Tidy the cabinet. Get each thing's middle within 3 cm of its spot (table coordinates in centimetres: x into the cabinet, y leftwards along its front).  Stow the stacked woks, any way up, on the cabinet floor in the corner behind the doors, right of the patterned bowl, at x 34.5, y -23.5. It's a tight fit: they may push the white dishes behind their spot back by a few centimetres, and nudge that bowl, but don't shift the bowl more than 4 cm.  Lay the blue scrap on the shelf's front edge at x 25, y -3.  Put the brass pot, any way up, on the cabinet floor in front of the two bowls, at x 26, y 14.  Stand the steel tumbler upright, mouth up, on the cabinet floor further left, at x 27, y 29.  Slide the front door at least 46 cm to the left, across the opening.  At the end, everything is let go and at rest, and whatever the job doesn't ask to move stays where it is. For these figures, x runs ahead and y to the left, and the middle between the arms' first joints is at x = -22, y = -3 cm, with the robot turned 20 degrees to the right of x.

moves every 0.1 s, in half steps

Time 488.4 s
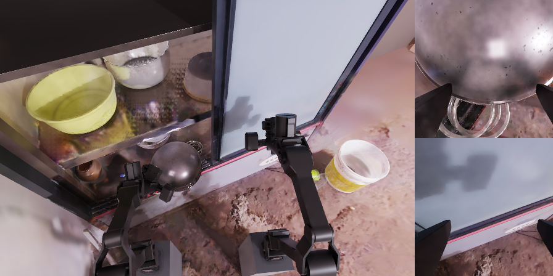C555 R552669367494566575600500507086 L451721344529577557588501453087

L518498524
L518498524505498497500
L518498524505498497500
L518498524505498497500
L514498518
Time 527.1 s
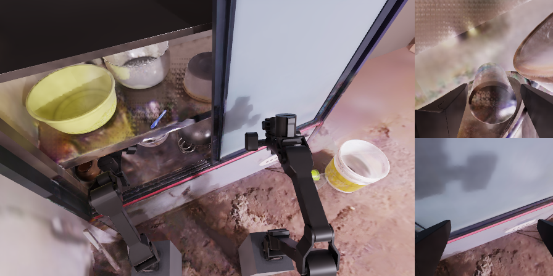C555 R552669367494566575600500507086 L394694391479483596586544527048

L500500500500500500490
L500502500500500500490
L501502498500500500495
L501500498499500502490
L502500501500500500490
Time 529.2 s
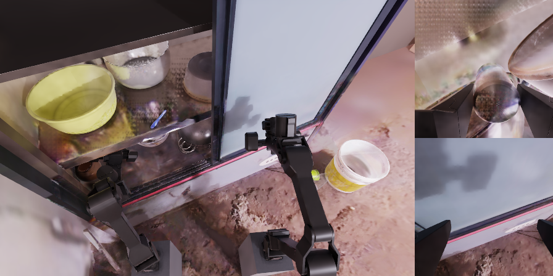C555 R552669367494566575600500507086 L397692381481481596586544526040

L509500482499500496500
L510498478500500494500
L514498473500500492500
L514496473500502492500
L514496473500502492500
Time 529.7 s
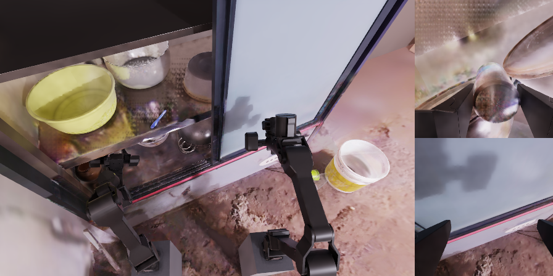C555 R552669367494566575600500507086 L400692375481482597589539525040

L510498478500502494500
L508498479501498490500
L508498477502496486500
L506500477500496484500
L505500481499498487500
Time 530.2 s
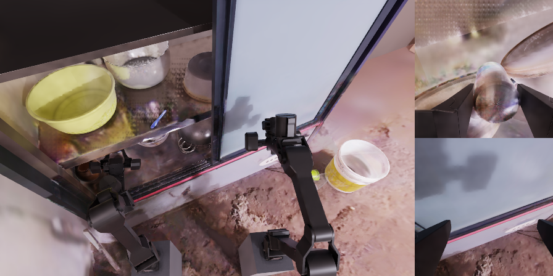C555 R552669367494566575600500507086 L403692369478485596592529526041

L505500483501498488500
L504500485503498488500
L502500484501498490500
L504496487500498492500
L504498487500498492500
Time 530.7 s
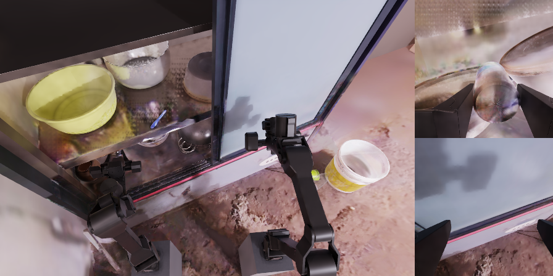C555 R552669367494566575600500507086 L404693365475487596594521527041

L503500488502498492500
L502498492502498494500
L500496492502498494500
L502498492
L502500492502500494500
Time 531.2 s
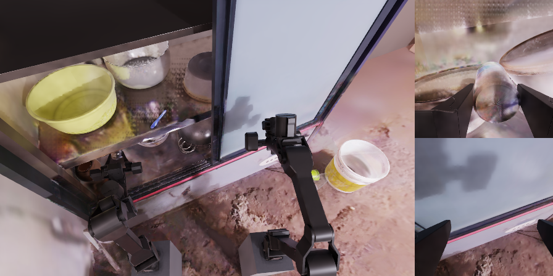C555 R552669367494566575600500507086 L405693363473488596595516528041

L502498492
L501498490502498494500
L503498490502498494500
L500498492502498494500
L502498492502500494500
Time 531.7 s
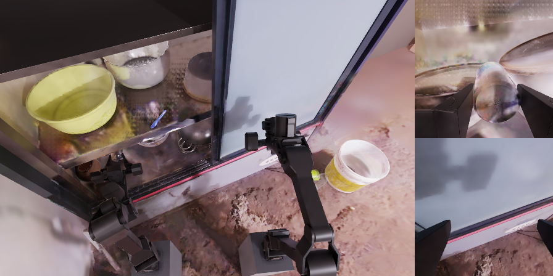C555 R552669367494566575600500507086 L405693361472488595595511529041

L502498492502500494500
L502498492502498494500
L500500492
L499498496
hold
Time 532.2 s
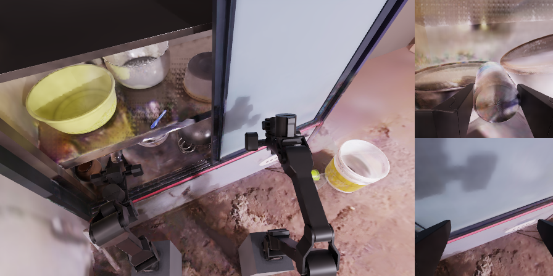C555 R552669367494566575600500507086 L405693360470489595595507531041

hold
hold
L505500504498502499500
L526512511492510498500
L550526522484518498500
L574538526476528497500
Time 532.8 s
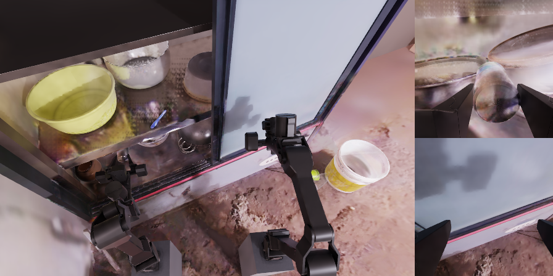C555 R552669367494566575600500507086 L410696362476494597597507524041

L594544526471534498500
L611550518467540499500
L623554507465544499500
L622552492465544501500
L619548481468542502500
